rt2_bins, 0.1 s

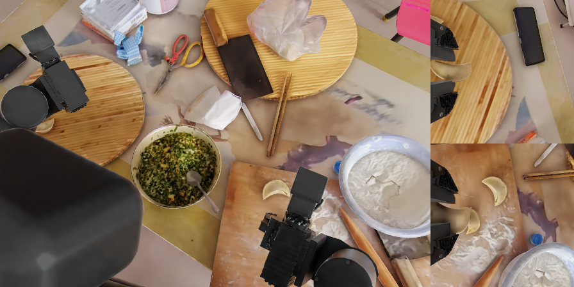R 297 -233 125, 42 -7 -90, -13 -99 2, 27. L 476 366 95, 32 49 -81, 79 -61 -6, 27. Camera 52 -149 995, 40 11 -91, 28 -96 0

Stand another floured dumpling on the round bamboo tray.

0 119 138 124 130 127 120 178 132 136 126 130 129 135 177
